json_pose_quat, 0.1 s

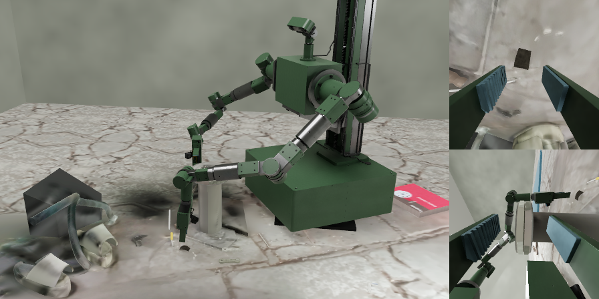R 473 -112 271, 33 95 0, 1 0 -100, 64. L 608 152 71, 7 -10 -99, 39 92 -7, 49. Camera 983 1679 1008, -32 -88 -34, -94 34 0
{"right": {"position": [0.473, -0.112, 0.271], "rotation": [0.698, -0.697, 0.115, -0.119], "gripper": 0.064}, "left": {"position": [0.608, 0.152, 0.071], "rotation": [0.043, 0.195, 0.979, -0.043], "gripper": 0.049}}

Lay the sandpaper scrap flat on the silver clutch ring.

{"left": {"position": [0.609, 0.152, 0.063], "rotation": [0.063, 0.234, 0.969, -0.041], "gripper": 0.048}}
